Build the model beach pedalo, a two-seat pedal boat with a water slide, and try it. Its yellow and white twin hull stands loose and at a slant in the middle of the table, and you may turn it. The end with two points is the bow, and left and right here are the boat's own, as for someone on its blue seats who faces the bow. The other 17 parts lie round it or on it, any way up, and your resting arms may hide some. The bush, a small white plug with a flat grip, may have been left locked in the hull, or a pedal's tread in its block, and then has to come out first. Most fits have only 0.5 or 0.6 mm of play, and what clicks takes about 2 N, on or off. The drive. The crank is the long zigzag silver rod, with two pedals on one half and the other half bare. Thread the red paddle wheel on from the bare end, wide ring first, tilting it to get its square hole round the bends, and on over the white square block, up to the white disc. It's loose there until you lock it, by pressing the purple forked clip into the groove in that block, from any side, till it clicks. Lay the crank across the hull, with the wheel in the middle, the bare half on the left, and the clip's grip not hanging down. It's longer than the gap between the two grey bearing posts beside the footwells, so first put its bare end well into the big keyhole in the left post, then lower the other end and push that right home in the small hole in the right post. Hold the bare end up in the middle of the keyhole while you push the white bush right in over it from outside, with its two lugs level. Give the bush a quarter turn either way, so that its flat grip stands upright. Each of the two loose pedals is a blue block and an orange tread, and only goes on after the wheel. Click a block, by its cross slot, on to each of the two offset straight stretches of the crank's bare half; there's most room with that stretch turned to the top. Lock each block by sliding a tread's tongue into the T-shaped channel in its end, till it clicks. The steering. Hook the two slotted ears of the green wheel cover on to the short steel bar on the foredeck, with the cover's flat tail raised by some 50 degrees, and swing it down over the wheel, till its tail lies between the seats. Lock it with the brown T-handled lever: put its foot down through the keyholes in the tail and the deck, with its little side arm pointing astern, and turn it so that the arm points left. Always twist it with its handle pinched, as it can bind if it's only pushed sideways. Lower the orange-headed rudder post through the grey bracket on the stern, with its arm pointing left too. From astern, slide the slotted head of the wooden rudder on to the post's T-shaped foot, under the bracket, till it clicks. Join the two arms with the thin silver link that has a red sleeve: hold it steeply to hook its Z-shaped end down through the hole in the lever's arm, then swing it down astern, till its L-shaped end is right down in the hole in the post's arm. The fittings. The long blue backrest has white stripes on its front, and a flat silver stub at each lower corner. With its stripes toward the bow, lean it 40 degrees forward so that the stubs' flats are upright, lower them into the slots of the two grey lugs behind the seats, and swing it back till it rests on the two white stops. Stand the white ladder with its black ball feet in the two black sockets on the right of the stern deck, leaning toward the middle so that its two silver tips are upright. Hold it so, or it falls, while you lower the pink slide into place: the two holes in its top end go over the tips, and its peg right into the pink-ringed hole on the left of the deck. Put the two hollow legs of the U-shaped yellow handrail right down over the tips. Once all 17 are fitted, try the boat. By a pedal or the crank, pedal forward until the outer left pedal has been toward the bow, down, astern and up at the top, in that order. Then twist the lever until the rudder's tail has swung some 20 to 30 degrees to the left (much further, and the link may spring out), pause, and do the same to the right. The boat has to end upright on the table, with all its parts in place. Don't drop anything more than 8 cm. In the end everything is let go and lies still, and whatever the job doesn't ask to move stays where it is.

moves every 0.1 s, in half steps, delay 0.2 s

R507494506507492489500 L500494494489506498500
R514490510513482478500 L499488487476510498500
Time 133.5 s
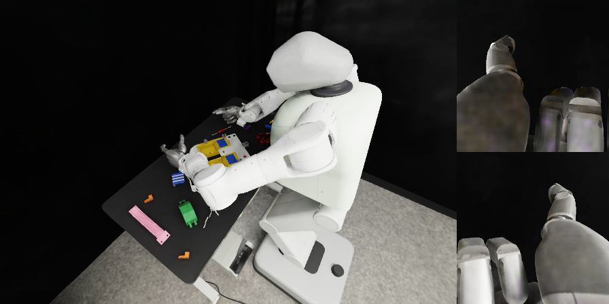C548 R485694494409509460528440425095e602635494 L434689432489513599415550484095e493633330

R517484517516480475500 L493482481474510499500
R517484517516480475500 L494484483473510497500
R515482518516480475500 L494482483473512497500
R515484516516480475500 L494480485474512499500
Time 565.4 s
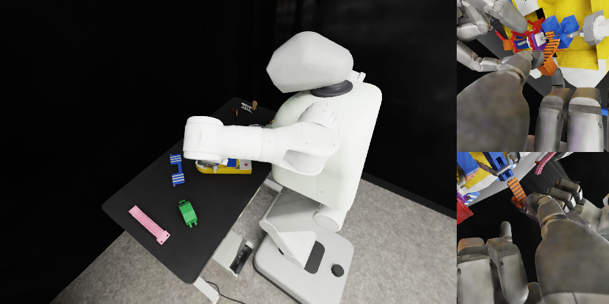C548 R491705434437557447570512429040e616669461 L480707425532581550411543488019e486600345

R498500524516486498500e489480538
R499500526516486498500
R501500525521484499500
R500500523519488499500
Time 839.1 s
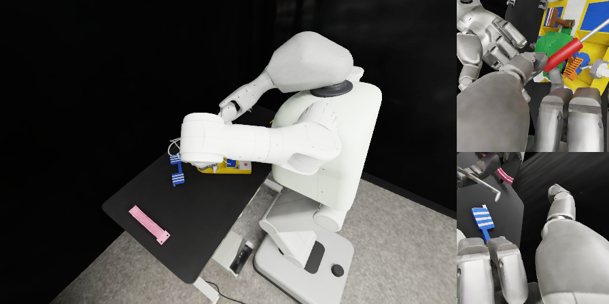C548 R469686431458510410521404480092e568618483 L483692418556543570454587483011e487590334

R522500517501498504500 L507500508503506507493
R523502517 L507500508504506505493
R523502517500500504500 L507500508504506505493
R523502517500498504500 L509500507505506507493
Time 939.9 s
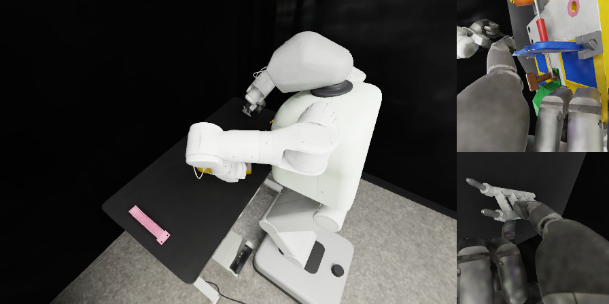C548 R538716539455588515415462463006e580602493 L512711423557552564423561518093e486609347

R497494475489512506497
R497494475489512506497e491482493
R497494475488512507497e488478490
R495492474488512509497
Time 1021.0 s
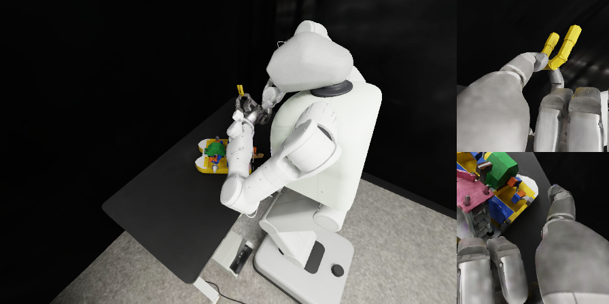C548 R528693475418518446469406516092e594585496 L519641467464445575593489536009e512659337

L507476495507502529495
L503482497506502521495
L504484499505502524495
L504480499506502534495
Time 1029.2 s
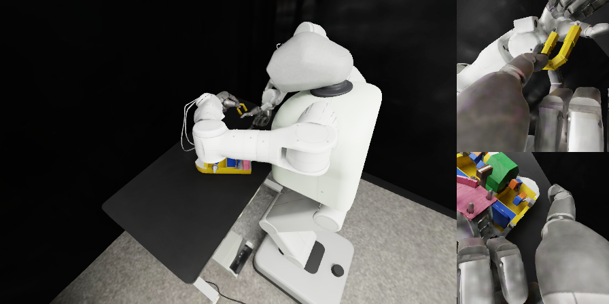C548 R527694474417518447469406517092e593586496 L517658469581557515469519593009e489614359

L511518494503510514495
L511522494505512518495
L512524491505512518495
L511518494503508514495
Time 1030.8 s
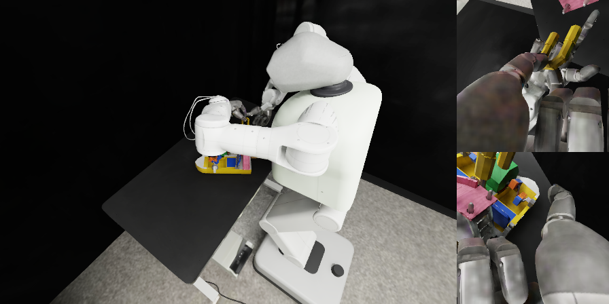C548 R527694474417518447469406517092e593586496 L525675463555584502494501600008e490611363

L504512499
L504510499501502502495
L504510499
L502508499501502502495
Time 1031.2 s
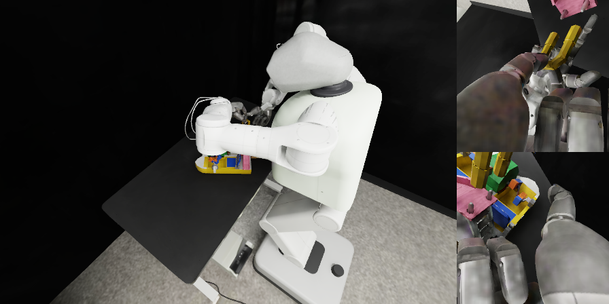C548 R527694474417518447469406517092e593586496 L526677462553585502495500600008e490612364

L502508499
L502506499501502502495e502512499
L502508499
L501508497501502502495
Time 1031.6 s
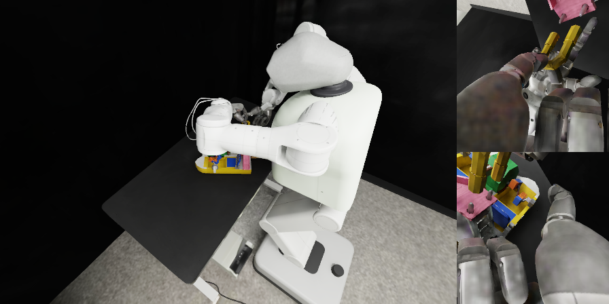C548 R527694474417518447469406517092e593586496 L527679462552586502497500600008e491612364

L502506499
L504506499
L502506499501502502495
L502506499
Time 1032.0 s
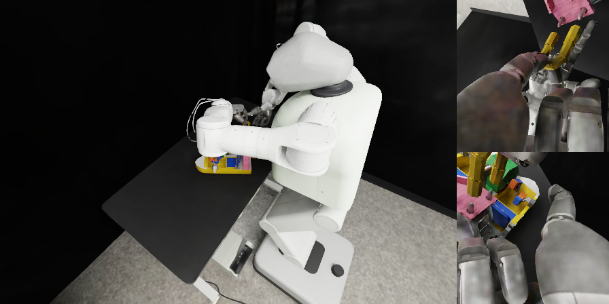C548 R527694474417518447469406517092e593586496 L527680462551586501498499600008e491614364

L502506499
L502508499501502502495
L502508499
L502504499
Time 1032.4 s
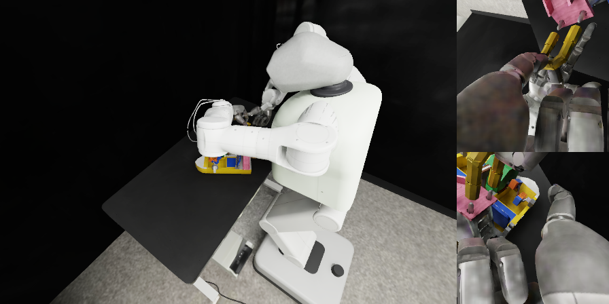C548 R527694474417518447469406517092e593586496 L527681462550587501499499600008e491614365

hold
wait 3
L500502500500496500495
L503504501499492498495
L502504499499494498495
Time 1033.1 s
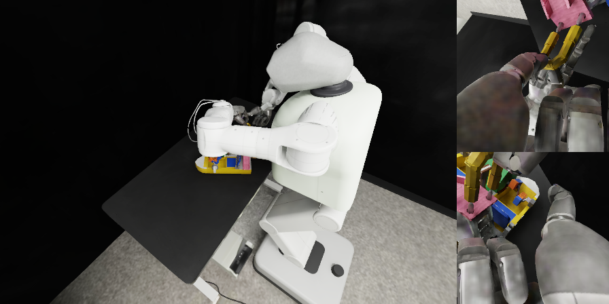C548 R527694474417518447469406517092e593586496 L527682462549587502499499600008e491614365

L500502500
hold
hold
hold
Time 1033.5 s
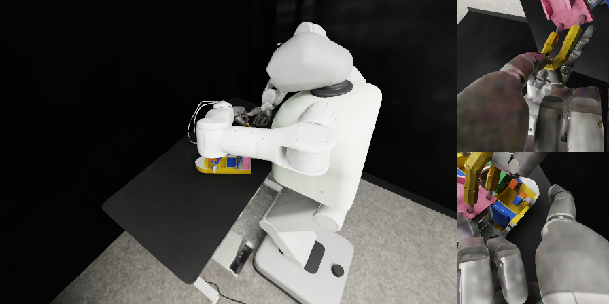C548 R527694474417518447469406517092e593586496 L527683462550586503496499600008e491615364

hold
L500502500
L500506500
L500506500
L500504500
L500506500
L500508500
L502508499
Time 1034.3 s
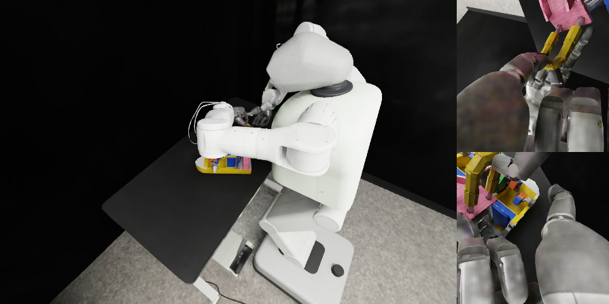C548 R527694474417518447469406517092e593586496 L527684462550586503496499600008e491615364

L500504500
hold
hold
hold
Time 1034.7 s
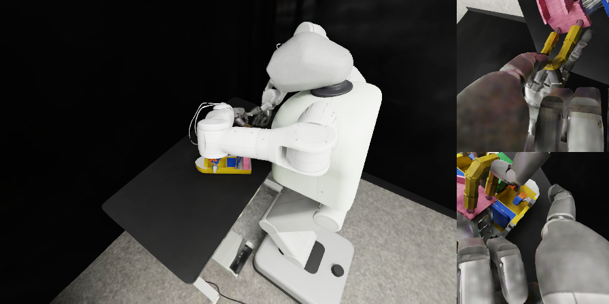C548 R527694474417518447469406517092e593586496 L527685462550586503496499600008e491616364

hold
L500504500502498499495
L500506500
L500506500
L500506500
L500506500
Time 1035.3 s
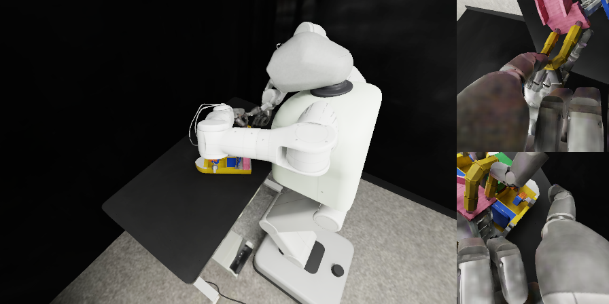C548 R527694474417518447469406517092e593586496 L527686462550586504495498600008e491617364

L500506500
L500506500
L500506500
hold
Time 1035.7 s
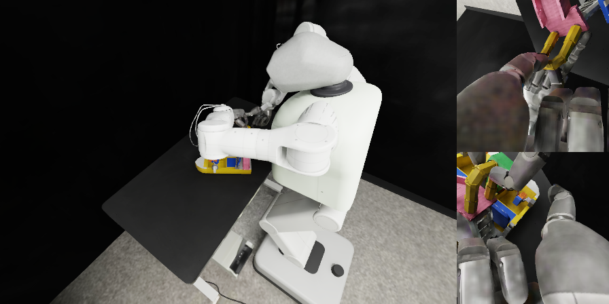C548 R527694474417518447469406517092e593586496 L527687462550586504495498600008e491617364

hold
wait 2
L500500500500498500523
L500500500500498500523
L500500500500500500515
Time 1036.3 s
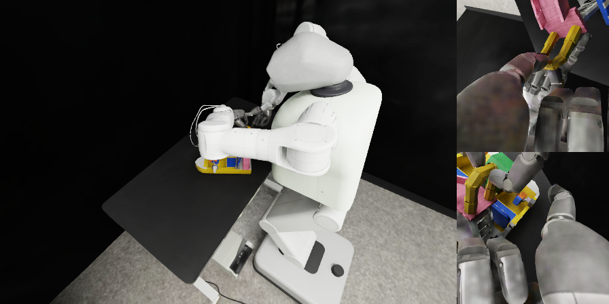C548 R527694474417518447469406517092e593586496 L528687462550586504495498600009e491618364

hold
hold
hold
hold
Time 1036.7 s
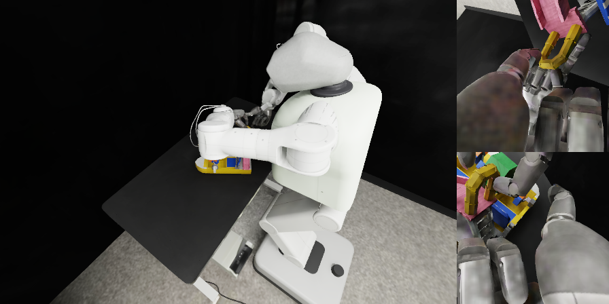C548 R527694474417518447469406517092e593586496 L528687462550586504495498600025e491617364

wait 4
L496490500
L491478499
L491480499
L491482499
L491476499
L493482498
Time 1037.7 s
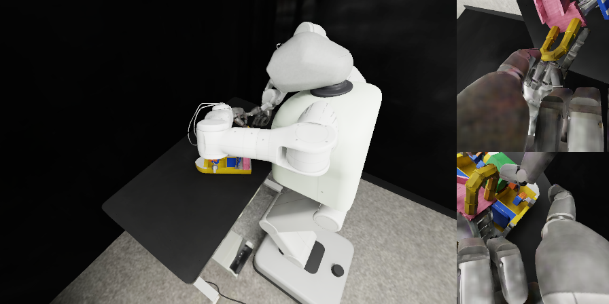C548 R527694474417518447469406517092e593586496 L526684462550586504495498600025e491615363

L493482498
L491476499
L493480498
L497492499
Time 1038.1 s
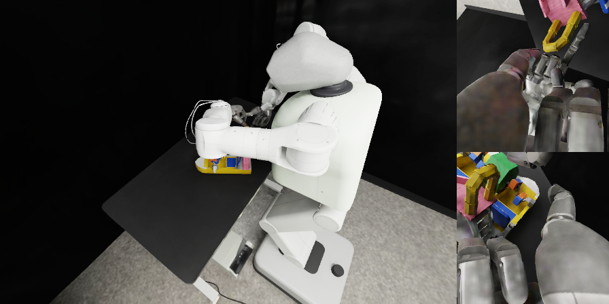C548 R527694474417518447469406517092e593586496 L524680461550586504495498600025e490614362

hold
hold
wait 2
L491502493495492498513
L482504486492484497513
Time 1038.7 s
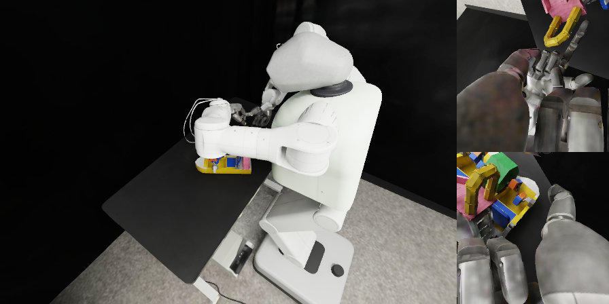C548 R527694474417518447469406517092e593586496 L524678461550586504495498600025e489612361

L476504481492482497507
L477504483492484497500
L477504485493484498500
L478504483493484498500
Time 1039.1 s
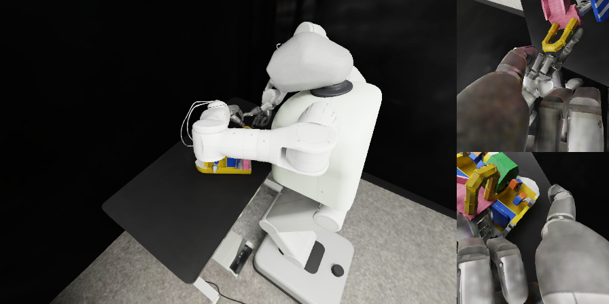C548 R527694474417518447469406517092e593586496 L520678459552585505484504599037e488612358

L478506481492482497500
L478506483492482497500
L479508484492484497500
L477508485492484497500
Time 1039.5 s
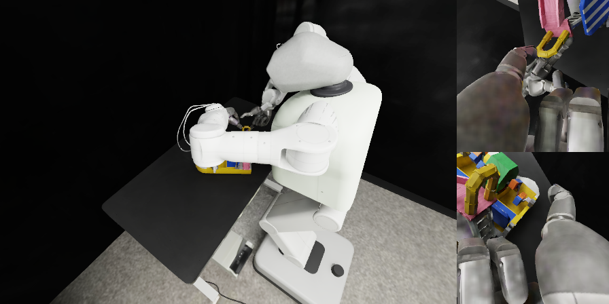C548 R527694474417518447469406517092e593586496 L516679455553585507472509596037e487612353

L478510483492484497500
L478510483492484497500
L487506488495490498500
L488508490495490498500
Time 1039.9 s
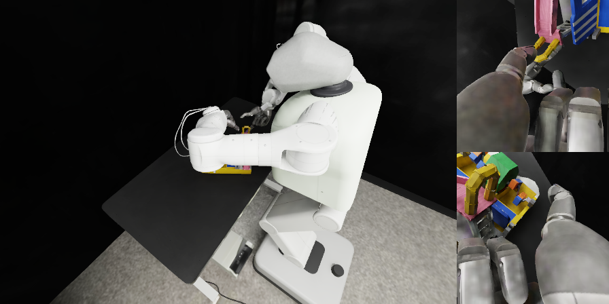C548 R527694474417518447469406517092e593586496 L510681451554584509460516590037e487612348

L482510486493486498500
L478512483493484498500
L478512483492484497500
L486508490495490498500
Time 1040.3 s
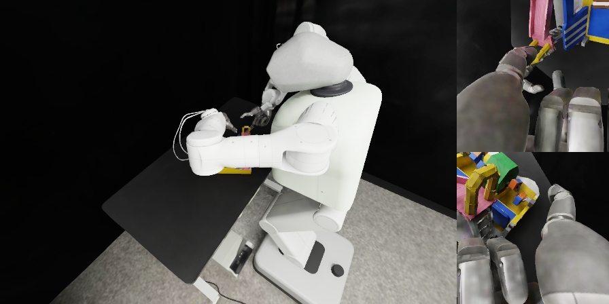C548 R527694474417518447469406517092e593586496 L507683449555583510452521585037e486613345

L488508490495490498500
L484512485493486498500
L478514483492484497500
L479512484492484497500
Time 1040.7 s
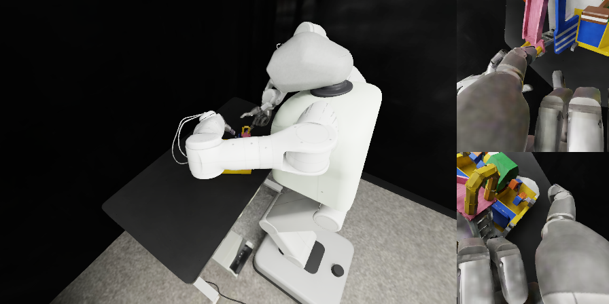C548 R527694474417518447469406517092e593586496 L504685446555583511445526579037e486613343

L485508489495490498500
L488510490495490498500
L482512486493486498500
L479512484493484498500
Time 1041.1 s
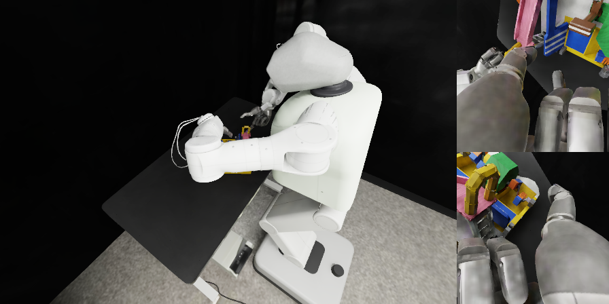C548 R527694474417518447469406517092e593586496 L500687443556582513439531573037e486613340

L479512484492484497500
L485510489495490498500
L485510489495490498500
L482512486495486498500
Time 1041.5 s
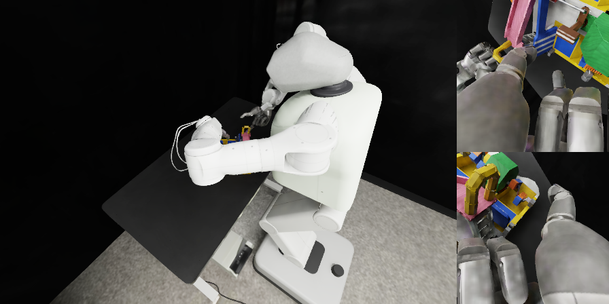C548 R527694474417518447469406517092e593586496 L496689440556582514432535565037e486614338

L479514484493484498500
L481514484492484497500
L487510488495488498500
L485510489495488498500
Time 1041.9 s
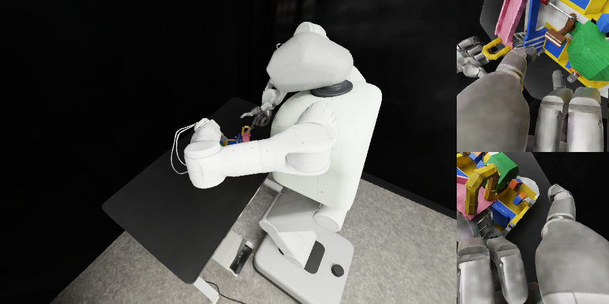C548 R527694474417518447469406517092e593586496 L493692438556581516427539556037e486614336

L482512487495486498500
L479514484493484498500
L479514484492484497500
L483510489495490498500e499490503
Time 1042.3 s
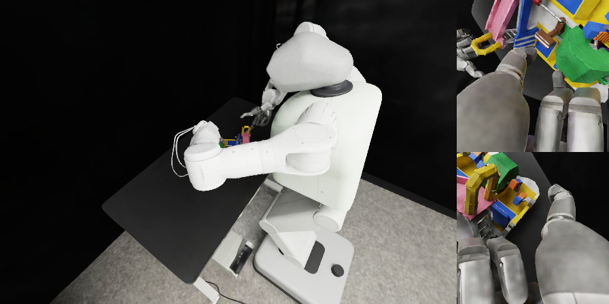C548 R527694474417518447469406517092e593586496 L489694435556581518422543546037e487614335

L485512489496490500500e497488503
L482512487495486498500
L480514486492484497500
L480516486493484498500
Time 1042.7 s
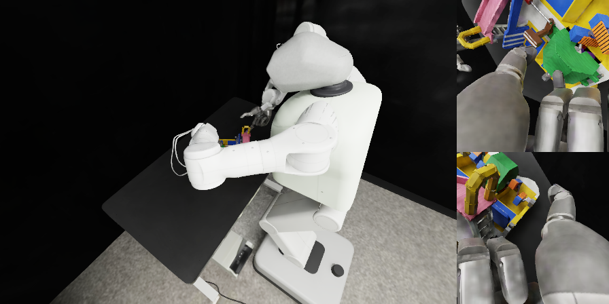C548 R527694474417518447469406517092e593586496 L486697432555581520420546538037e486614335

L485512489495488498500
L484514487495490498500e498488507
L484516487493488498500e497486510
L484512491496488500500
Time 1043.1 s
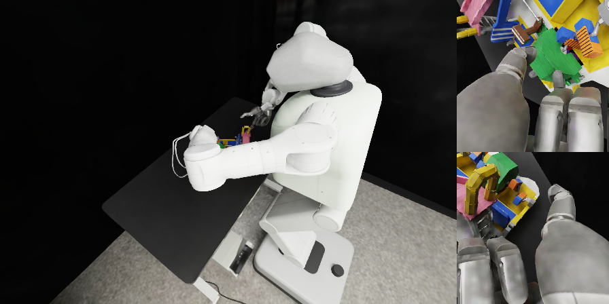C548 R527694474417518447469406517092e593586496 L482700429555581521417550526037e487614334

L486512490495490498500
L488514490495490498500
L490512491496492500500
L491508493497494499500e497482514
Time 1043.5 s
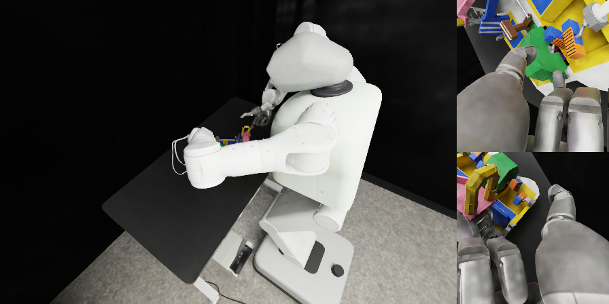C548 R527694474417518447469406517093e593586496 L479703427554581523416551518037e486612336

L492508495497494499500e496478517
L490506497498494501500
L492508495497494499500
L492508495497494499500
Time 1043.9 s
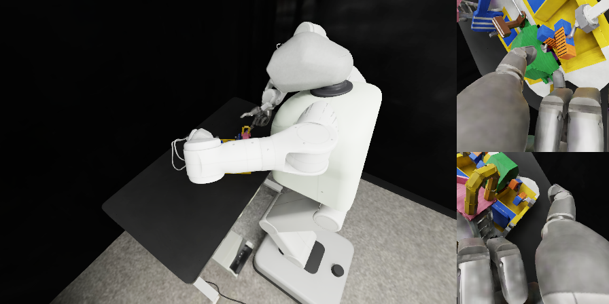C548 R527694474417518447469406517092e593586496 L477704426554581524416552513037e486611337

L493508494497496499500e499486513
L496506495497496499500e497482516
L493502498
L495504498498496501500
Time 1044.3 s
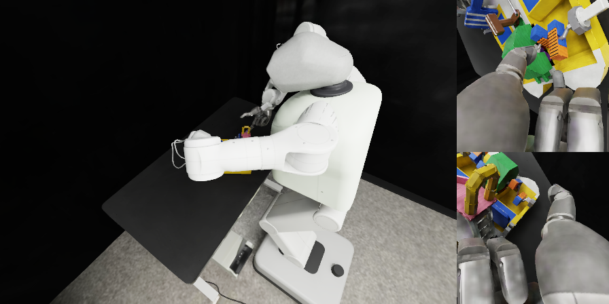C548 R527694474417518447469406517093e593586496 L476706425554581524416554509037e486610338

L497506497
L497506497498496501500e499486513
L494504496e500482517
L494500500500498500500
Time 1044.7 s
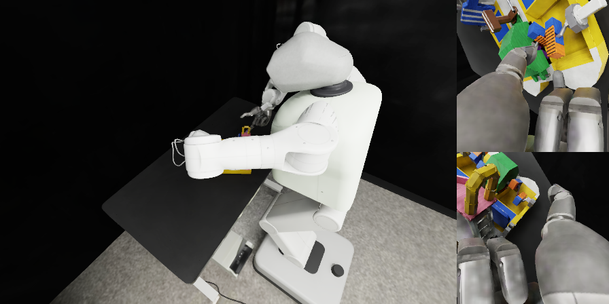C548 R527694474417518447469406517093e593586496 L475707424553581524416554506037e486609340

L495504498497496499500
L497506497
L497506497499496498500
L497504497e501486515
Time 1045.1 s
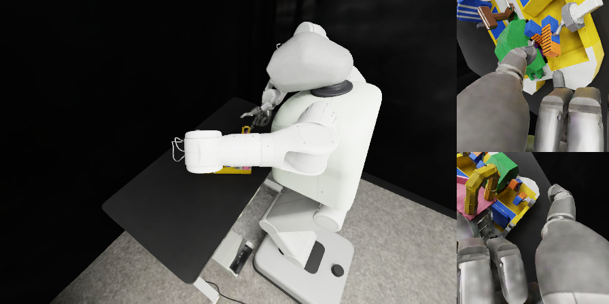C548 R527694474417518447469406517093e593586496 L474708423553581524416554504037e486607342

L496504495498498501500e500482517
L496500500
hold
hold
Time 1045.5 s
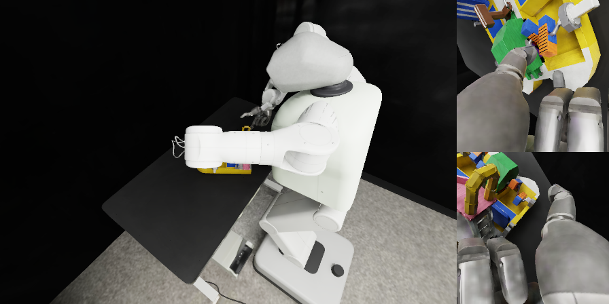C548 R527694474417518447469406517093e593586496 L474708423553581525416554502037e486605344

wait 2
L502510506500498494494
L504516511500498489494
L507518512500500489500
L506516511499500492500
L507514508499500492500e502504523
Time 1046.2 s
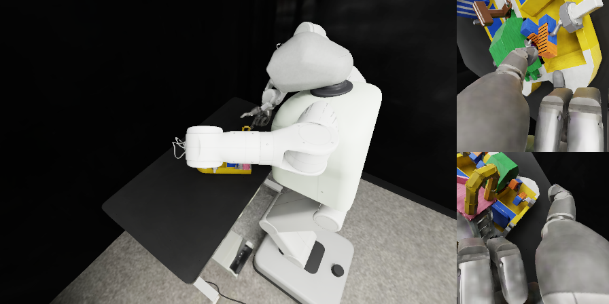C548 R527694474417518447469406517093e593586496 L474711424557578525419559501034e486607346

L510510505e503498518
L510508503
L510508503
L511508500
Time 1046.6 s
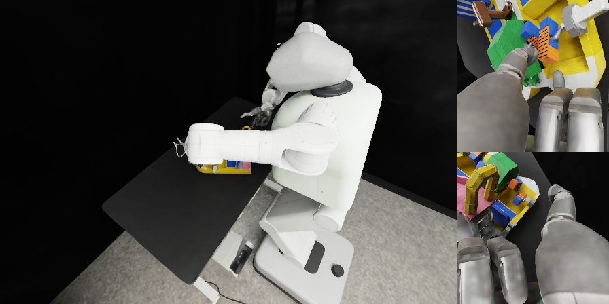C548 R527694474417518447469406517093e593586496 L475713425560576525421562500034e486609349

L511508500
L508508499
L506506500
L506506500e502494510
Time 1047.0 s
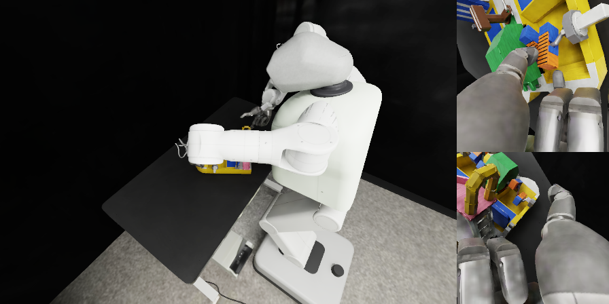C548 R527694474417518447469406517093e593586496 L477715426560576525421562500034e487609350

L507504502e501494513
L505502502
L506504500
L506504500
